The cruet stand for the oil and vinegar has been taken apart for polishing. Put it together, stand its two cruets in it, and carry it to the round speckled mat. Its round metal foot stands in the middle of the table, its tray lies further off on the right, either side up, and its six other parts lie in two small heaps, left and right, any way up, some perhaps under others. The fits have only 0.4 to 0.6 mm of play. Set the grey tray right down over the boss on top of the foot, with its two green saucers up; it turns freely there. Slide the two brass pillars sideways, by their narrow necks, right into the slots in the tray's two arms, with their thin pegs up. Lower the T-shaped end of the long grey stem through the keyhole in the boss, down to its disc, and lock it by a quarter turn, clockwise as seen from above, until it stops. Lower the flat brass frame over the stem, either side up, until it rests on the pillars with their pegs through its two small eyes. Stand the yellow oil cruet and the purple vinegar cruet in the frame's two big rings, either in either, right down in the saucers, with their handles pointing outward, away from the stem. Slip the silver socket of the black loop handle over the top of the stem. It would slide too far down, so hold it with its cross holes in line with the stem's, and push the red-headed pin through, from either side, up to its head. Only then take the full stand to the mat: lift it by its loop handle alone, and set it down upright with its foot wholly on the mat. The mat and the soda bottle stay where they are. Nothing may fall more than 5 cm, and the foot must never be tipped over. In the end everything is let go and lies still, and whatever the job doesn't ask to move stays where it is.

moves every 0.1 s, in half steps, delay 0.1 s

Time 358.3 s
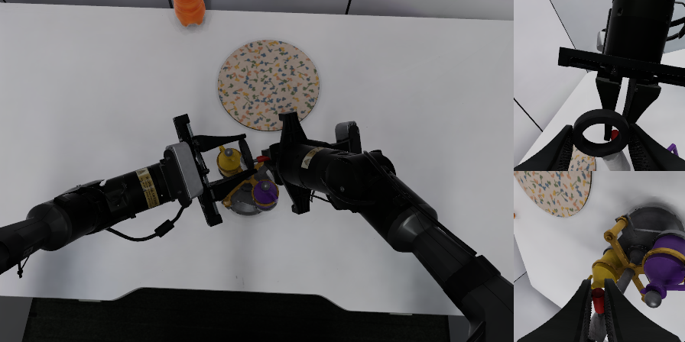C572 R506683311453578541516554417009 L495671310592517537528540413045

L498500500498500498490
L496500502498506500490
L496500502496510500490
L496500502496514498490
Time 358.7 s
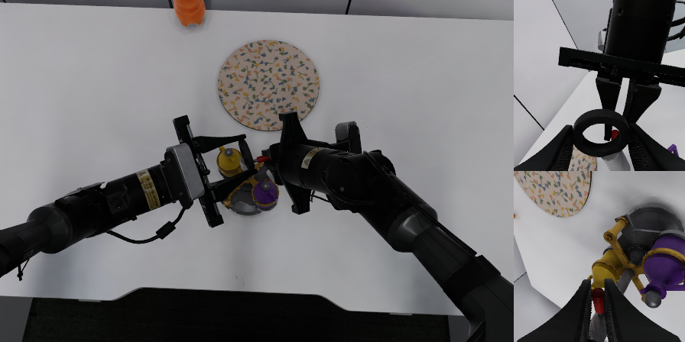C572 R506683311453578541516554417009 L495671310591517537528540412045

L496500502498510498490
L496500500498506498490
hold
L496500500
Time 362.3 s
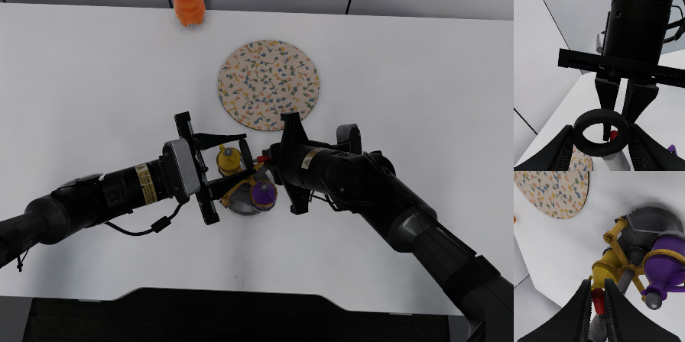C572 R506683311453578542513553416009 L494671310593517532524539411045

hold
R506500502
R514500505
R520500507
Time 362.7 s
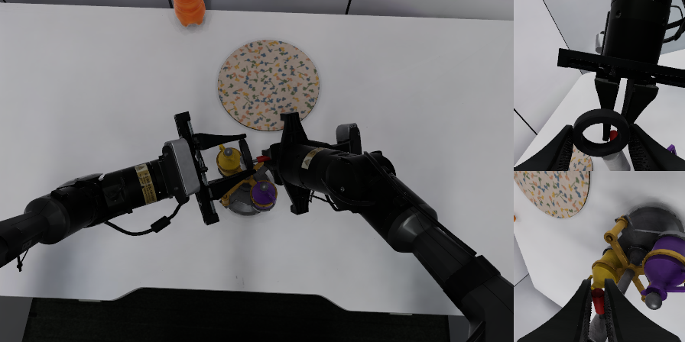C572 R506683311452577542514553417009 L494671310593517532523539411045

R522502507
R528502509
R534502508
R532502509
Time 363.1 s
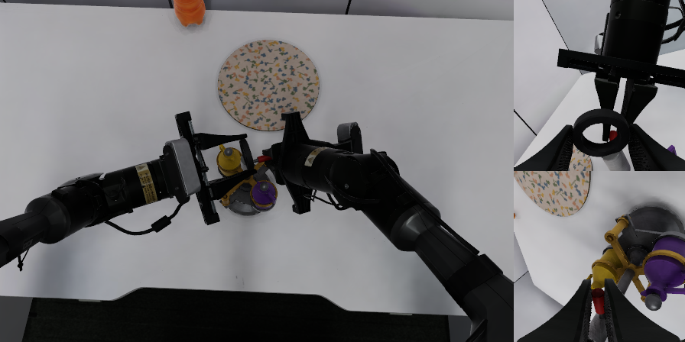C572 R506683311451577541514554417009 L495671310593517531523539411045

R530502509
R530500509
R530502509502502494492
R530502509502502494492
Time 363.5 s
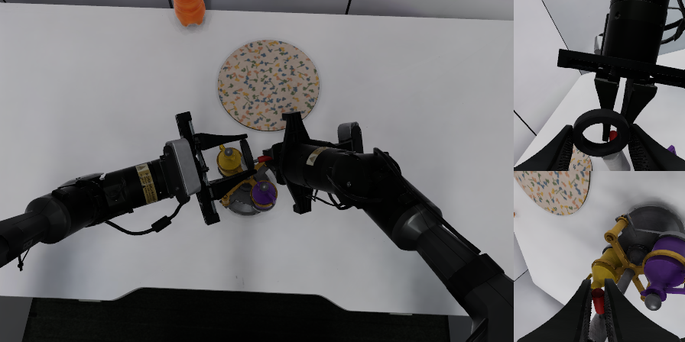C572 R506683311450577541515554417009 L495671310593517531523539411045

R530502509
R528502509
R526500509 L496502500
R525500511 L494502502
R518500509 L496500500
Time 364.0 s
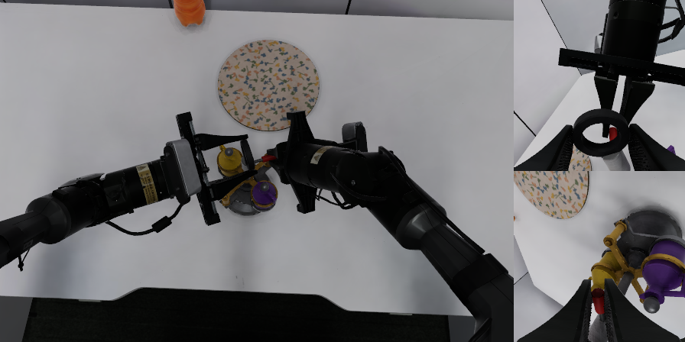C572 R509684312451577541513553416009 L495671310593517531523539411045

R496498496
R483500487500492500492
R483500485498494500492
R485500489
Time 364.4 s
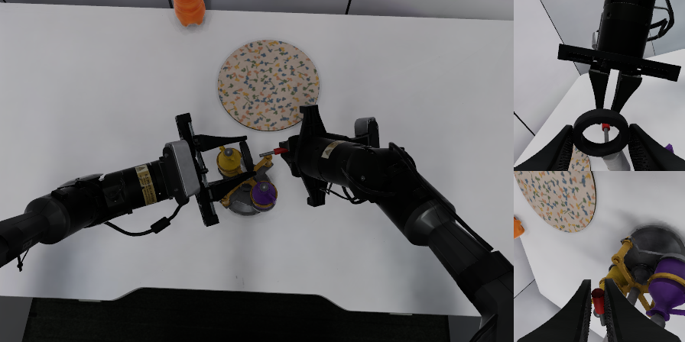C572 R512684314453577543512554417009 L495671310594517531522539410045

R492500492
R496500494
hold
hold
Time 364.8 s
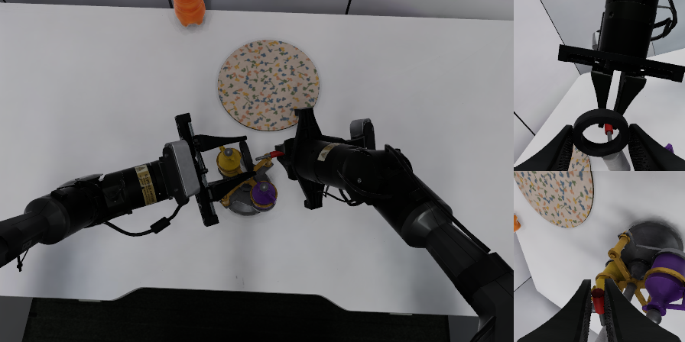C572 R511684313453577542514554417009 L495671310594517531522539411045

hold
hold
hold
hold
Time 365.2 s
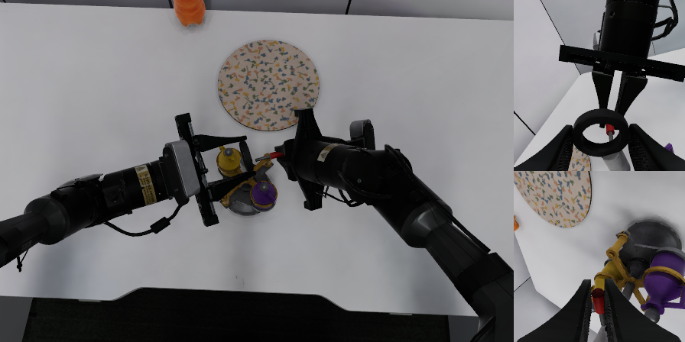C572 R511684313453578542513553416009 L495671310593518531522539411045

R498496498502500498492 L498498504500502498490
R496494496502502496492 L498498504
R496494496502504494492 L498496504500506498490
R496494496504506494492 L498494504500508500490
R498492500504504496492 L498494502500506498490
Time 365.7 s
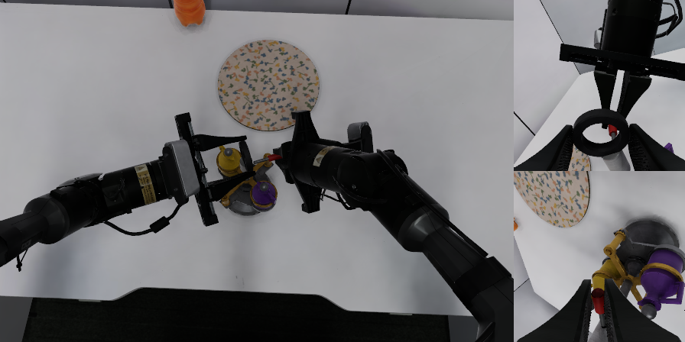C572 R510683312455579542514553416009 L494671310594518530521539410045

R498494504 L498494502
R500496506 L498494504
R500496506 L498494504
R500496506 L500494504
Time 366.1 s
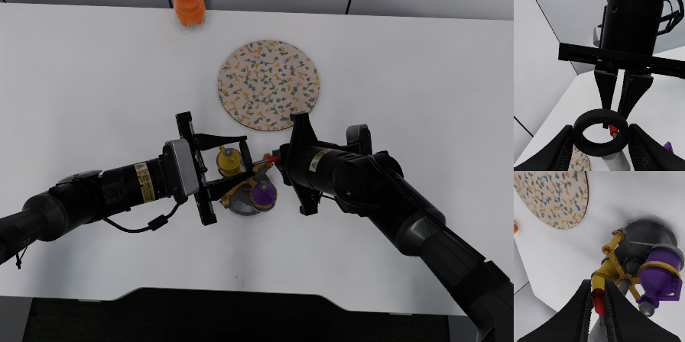C572 R510683311457579543513553416009 L494671310594518529520539410045

R500496506 L500494502
R500496506 L500494502
R500496506 L500496502
R500496504 L502496502
